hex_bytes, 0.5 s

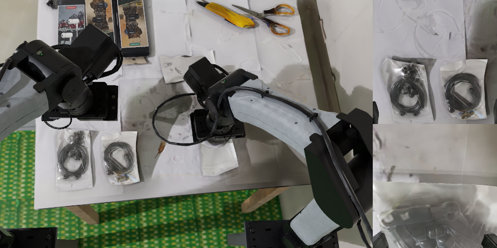R 131 819 243, 2 100 -2, 99 -2 12, 68. L -143 698 253, 0 99 16, 100 0 3, 89. Camera 849, 8 95 31, 100 -8 0

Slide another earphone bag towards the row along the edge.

80181280B80A81780E5C180080080080080080014B
